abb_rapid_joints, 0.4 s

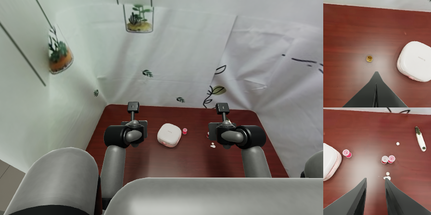R joints 29 14 -4 -149 19 77 19, 434 -171 171, 64 -1 -77, 0 -100 0, 27. L joints 29 13 -3 -147 16 72 13, 451 162 164, 68 -6 -74, -2 -100 6, 0. Torso joints 699. Base. Camera 64 58 697, 69 0 -72, 0 -100 0
T_ROB_R: MoveAbsJ [29.3,13.6,-3.8,-149.3,18.5,76.5,19.2], vmax, fine, tool0;
T_ROB_R: g_MoveTo 27.0;
T_ROB_L: MoveAbsJ [28.8,12.9,-3.4,-146.6,16.2,72.0,12.7], vmax, fine, tool0;
T_ROB_L: g_MoveTo 0.0;
Set_torso [698.7];
Set_base [0.0,0.0,0.0];

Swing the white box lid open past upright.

T_ROB_R: g_MoveTo 27.1;
T_ROB_L: MoveAbsJ [27.4,11.7,-0.2,-137.5,9.3,56.3,-4.7], vmax, fine, tool0;
